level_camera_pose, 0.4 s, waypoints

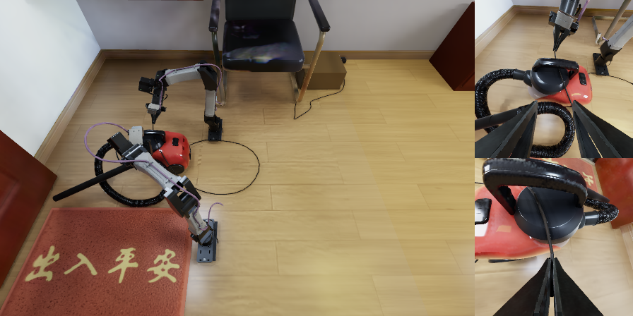R -453 922 887, -24 70 -67, -95 -32 1, 3. L -427 834 655, -11 60 79, 99 0 14, 49. Camera 1146, 0 82 57, 100 0 0
R387730472476570433405468501003 L393709414489560579599500514049

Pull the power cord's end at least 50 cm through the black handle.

R381732498461573444410457506000 L400702398493560579600499509051
